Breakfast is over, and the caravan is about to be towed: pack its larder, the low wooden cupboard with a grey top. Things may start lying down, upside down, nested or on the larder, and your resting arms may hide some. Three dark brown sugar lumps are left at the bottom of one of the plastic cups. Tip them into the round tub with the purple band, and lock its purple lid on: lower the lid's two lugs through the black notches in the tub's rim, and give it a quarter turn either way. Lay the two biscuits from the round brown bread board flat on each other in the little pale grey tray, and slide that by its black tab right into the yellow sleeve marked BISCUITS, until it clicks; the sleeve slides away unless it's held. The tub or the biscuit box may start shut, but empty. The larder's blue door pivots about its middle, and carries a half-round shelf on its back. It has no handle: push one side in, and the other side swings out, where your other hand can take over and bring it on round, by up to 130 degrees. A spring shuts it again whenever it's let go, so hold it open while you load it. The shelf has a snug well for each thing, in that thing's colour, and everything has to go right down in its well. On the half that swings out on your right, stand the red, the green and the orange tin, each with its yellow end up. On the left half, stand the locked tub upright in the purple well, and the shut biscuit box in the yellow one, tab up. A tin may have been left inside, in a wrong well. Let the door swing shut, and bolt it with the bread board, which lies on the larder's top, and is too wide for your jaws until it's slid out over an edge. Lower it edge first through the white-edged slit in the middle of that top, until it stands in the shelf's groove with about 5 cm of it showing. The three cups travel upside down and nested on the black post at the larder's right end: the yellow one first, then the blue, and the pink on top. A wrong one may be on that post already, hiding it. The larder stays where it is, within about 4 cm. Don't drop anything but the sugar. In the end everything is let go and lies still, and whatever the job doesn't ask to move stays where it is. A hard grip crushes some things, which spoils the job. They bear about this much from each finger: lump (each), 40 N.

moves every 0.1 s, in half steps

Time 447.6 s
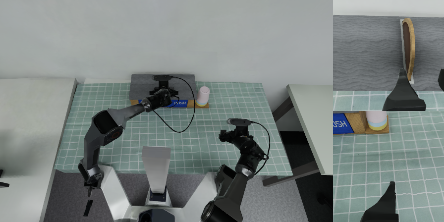C558 R579696338502574567600501496070 L502696398500569572600499501052

L488454453499498503511
L490470467500498504505
L490484482
L490494491
L489496494
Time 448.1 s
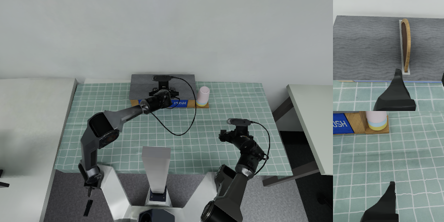C558 R579696338502574567600501496070 L502692393499569572600499502060

L491496495
L491494495
L494494496
L497496497
hold
